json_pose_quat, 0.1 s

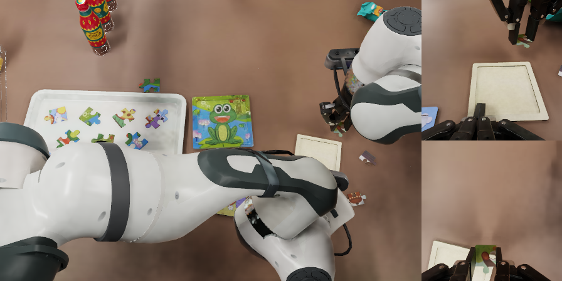R 434 -291 55, -1 0 -100, 7 -100 0, 27. L 324 -201 21, 75 -15 -65, -20 -98 0, 0. Camera 8 -14 861, 42 3 -91, 4 -100 -1
{"right": {"position": [0.434, -0.291, 0.055], "rotation": [0.002, -0.999, -0.035, 0.007], "gripper": 0.027}, "left": {"position": [0.324, -0.201, 0.021], "rotation": [0.040, 0.903, -0.091, 0.418], "gripper": 0.000}}

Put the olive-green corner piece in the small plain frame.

{"right": {"position": [0.404, -0.233, 0.058], "rotation": [0.001, -0.998, 0.056, 0.001], "gripper": 0.000}, "left": {"position": [0.323, -0.199, 0.017], "rotation": [0.040, 0.903, -0.091, 0.419]}}
